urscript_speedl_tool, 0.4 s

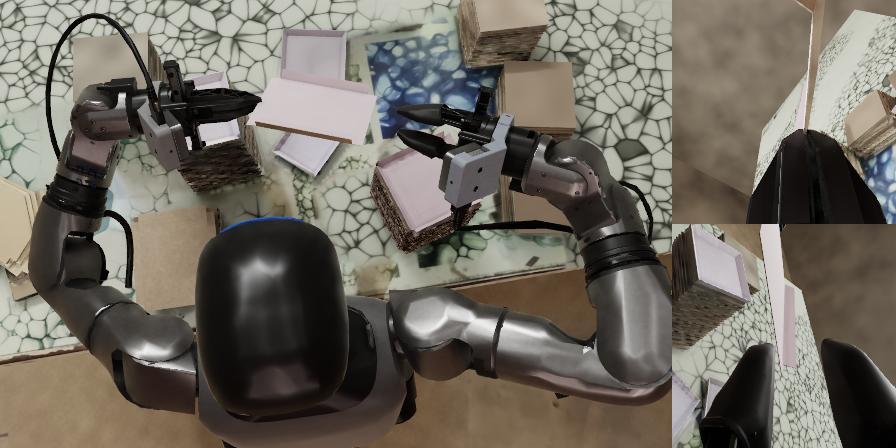R 73 615 267, -91 22 36, 6 -78 62, 20. L -91 641 302, 100 -3 8, 7 82 -56, 0. Camera 948, 0 97 25, 100 0 0

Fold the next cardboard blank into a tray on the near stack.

speedl(in_tool([0.001, -0.011, 0.075, -0.17, -0.36, -0.14]), a=5) # right
rq_move(199) # right
speedl(in_tool([0.000, 0.000, 0.000, 0.00, 0.00, 0.00]), a=5) # left
rq_move(255) # left
